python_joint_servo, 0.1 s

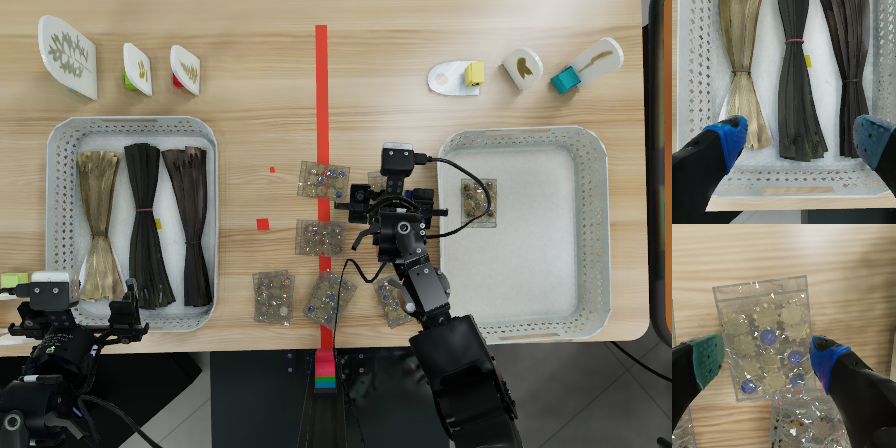R joints 25 5 -29 54 23 -24 -54, 347 -111 20, 31 -4 -95, -9 -100 2, 54. L joints 37 -41 -24 114 -46 -2 50, 226 295 153, 57 -2 -82, -2 -100 1, 69. Camera 302 -13 855, 0 -1 -100, -3 -100 1
right.servo_j([0.440, 0.094, -0.512, 0.940, 0.408, -0.424, -0.936])
right.gripper.move(0.054)
left.servo_j([0.648, -0.710, -0.413, 1.991, -0.811, -0.033, 0.880])
left.gripper.move(0.069)

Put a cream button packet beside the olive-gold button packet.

right.servo_j([0.434, 0.182, -0.529, 1.250, 0.367, -0.503, -1.177])
right.gripper.move(0.014)
left.gripper.move(0.070)
